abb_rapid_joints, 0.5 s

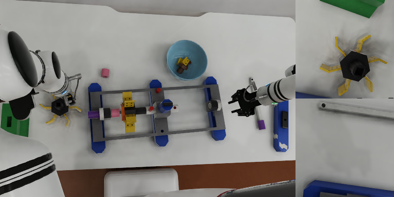R joints 63 68 -1 78 114 -34 -74, 311 -242 101, -1 16 -99, -96 -27 -4, 26. L joints -82 -72 38 -78 7 -13 -97, 357 293 113, 13 -6 -99, 95 30 11, 40. Camera 153 197 892, 23 -17 -96, -5 -98 17
T_ROB_R: MoveAbsJ [63.3,68.0,-1.4,78.1,113.8,-34.4,-74.0], vmax, fine, tool0;
T_ROB_R: g_MoveTo 25.6;
T_ROB_L: MoveAbsJ [-82.4,-72.1,38.4,-77.9,7.5,-13.3,-97.4], vmax, fine, tool0;
T_ROB_L: g_MoveTo 40.0;

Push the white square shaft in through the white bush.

T_ROB_R: MoveAbsJ [57.0,63.3,-0.6,83.6,103.9,-32.3,-91.7], vmax, fine, tool0;
T_ROB_R: g_MoveTo 35.9;
T_ROB_L: MoveAbsJ [-83.0,-75.4,35.1,-82.5,-3.0,1.3,-108.6], vmax, fine, tool0;
T_ROB_L: g_MoveTo 40.3;
